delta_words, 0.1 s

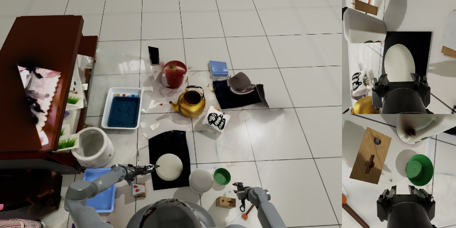R 421 1466 240, -15 94 32, -14 -34 93, 36. L -105 1471 369, 76 58 28, -55 81 -20, 72. Camera 1542, 0 88 48, 100 0 0

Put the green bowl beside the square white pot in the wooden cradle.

R left 28 down 2 away 6 tipaway 1 ccw 4 tipright 2 L right 0 close 1
